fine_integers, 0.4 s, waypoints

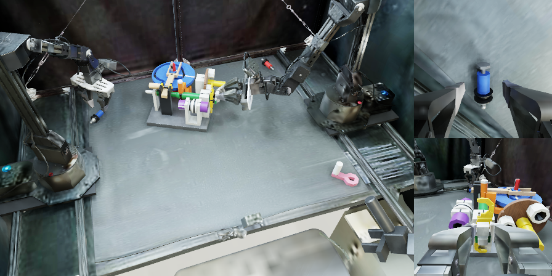R 113 -61 118, 43 88 -22, 90 -43 4, 18. L 248 341 47, 1 -1 -100, -68 -73 0, 44. Camera -712 228 864, 64 -19 -74, -29 -96 0
11342,-6136,11754,-17233,-11182,-14071,1781,24768,34117,4673,29209,-11486,253,4425

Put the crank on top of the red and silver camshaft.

11285,-6328,11754,-17198,-11170,-14111,2948,24577,34175,1873,29209,-11562,97,4484
